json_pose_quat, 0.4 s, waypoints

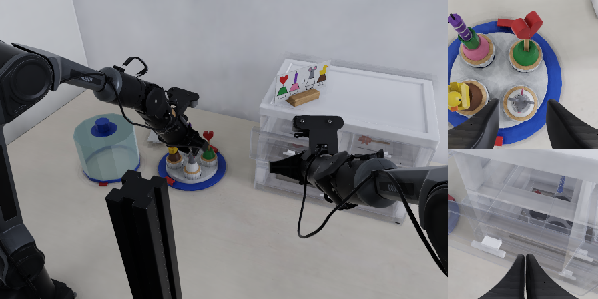R 384 -76 179, 77 32 -55, 38 -92 0, 0. L 414 203 110, 49 -12 -86, -22 -98 1, 36. Camera -199 -140 657, 72 30 -62, 38 -93 0
{"right": {"position": [0.384, -0.076, 0.179], "rotation": [0.093, -0.863, -0.170, -0.466], "gripper": 0.000}, "left": {"position": [0.414, 0.203, 0.110], "rotation": [0.032, 0.959, -0.104, 0.261], "gripper": 0.036}}

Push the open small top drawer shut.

{"right": {"position": [0.421, -0.071, 0.180], "rotation": [0.095, -0.861, -0.173, -0.469]}, "left": {"gripper": 0.038}}
